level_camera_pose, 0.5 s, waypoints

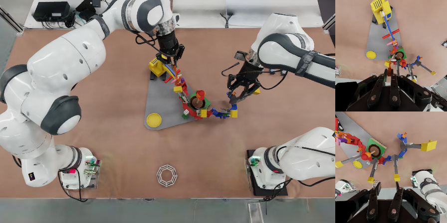R 312 731 346, -18 90 -39, 97 10 -22, 48. L 27 693 484, 22 94 -27, 93 -12 35, 11. Camera 1058, 0 94 34, 100 0 0
R578683337482590461597510478048 L507673371522594473593488535011

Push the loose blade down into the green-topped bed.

R583689329497596473600503499048 L512692372495598481589496454000
